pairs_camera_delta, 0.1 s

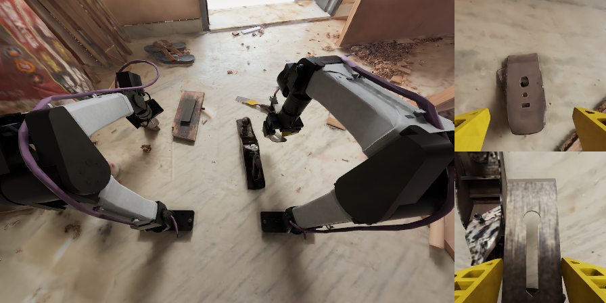R 189 -66 492, -1 44 90, 99 -9 5, 55. L -367 -165 585, -40 -10 91, 70 -67 24, 80. Camera 570, 0 -39 -92

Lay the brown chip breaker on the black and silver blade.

R: position x=+0 y=+2 z=+0 rotation rx=-0.4 ry=+0.1 rz=+0.0 grip=-40 | L: position x=-13 y=-6 z=+1 rotation rx=+0.1 ry=-4.6 rz=-0.7 grip=-1
